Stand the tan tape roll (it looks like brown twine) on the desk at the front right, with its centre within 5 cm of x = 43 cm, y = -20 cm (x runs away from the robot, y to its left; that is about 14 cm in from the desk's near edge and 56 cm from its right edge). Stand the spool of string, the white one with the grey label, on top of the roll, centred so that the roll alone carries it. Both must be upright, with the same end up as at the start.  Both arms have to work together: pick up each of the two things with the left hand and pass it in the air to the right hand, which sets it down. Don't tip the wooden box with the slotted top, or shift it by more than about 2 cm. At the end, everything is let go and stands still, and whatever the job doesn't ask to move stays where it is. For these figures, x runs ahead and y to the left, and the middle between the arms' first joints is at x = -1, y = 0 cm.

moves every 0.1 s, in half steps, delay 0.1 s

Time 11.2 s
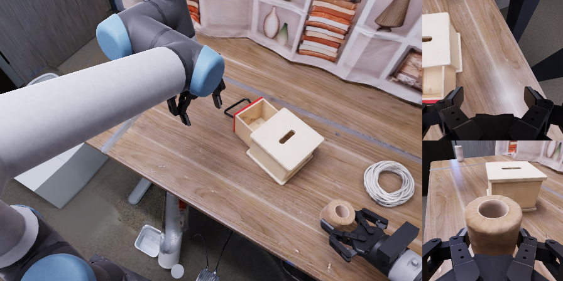C560 R577680300447542574581500558058 L489649358525591466419500442085

R540588478 L329534637
R521570488 L327534638
R509552492 L327534638
R504542495 L327534638
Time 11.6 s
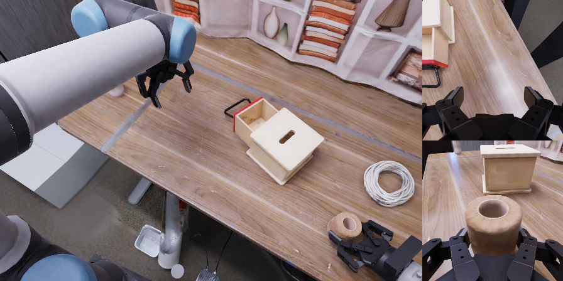C560 R582690298447542574581500558058 L469653374525591466419500442085

R503530496 L327534638
R501520497 L327534638
R501512497 L327536638
R499506498 L327536638
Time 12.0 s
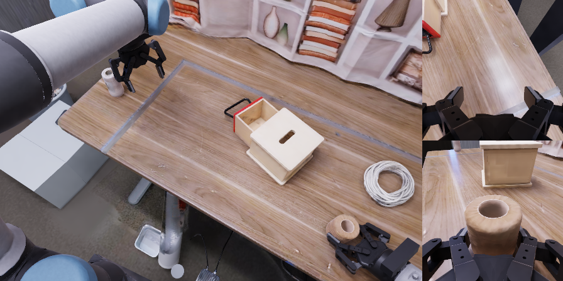C560 R582694297447542574581500558058 L449657390525591466419500442085

L326536636
L325536637
L331534631
L338534627
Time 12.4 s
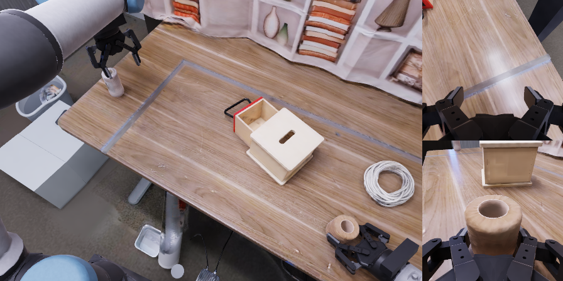C560 R582694297447542574581500558058 L429661407525591466419500442085

L363528607
L386524587
L422518557
L452512536
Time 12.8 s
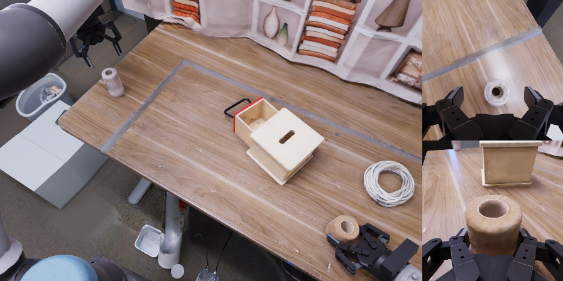C560 R582694297447542574581500558058 L413664419525591466419500442085

L472508520
L485504511
L490502506
L493502504
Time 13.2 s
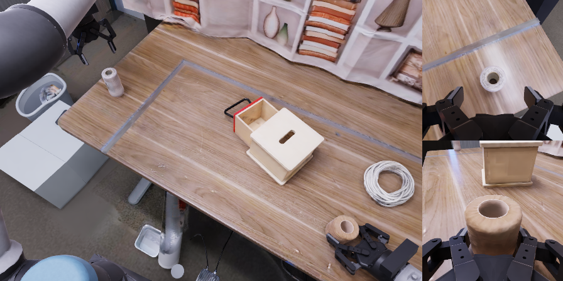C560 R582694297447542574581500558058 L410665421525591466419500442085

L495502503
hold
hold
hold
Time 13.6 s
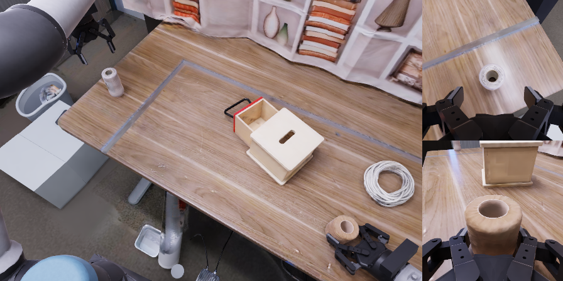C560 R582694297447542574581500558058 L410665422525591466419500442085

hold
hold
R502500499499500498527 L507516492
R502500499499500498527 L513534486
R502500499499500498527 L520558478
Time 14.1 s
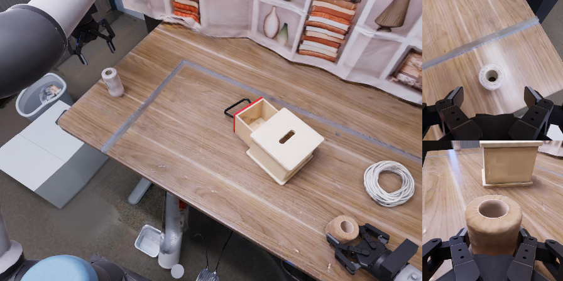C560 R582694297447542574581500558058 L410667421525591466419500442085

R500500500500500500527 L527576471
R509494491502500499525 L527572471
R516488480502500499510 L527564474
R531470457 L524554477503500501489
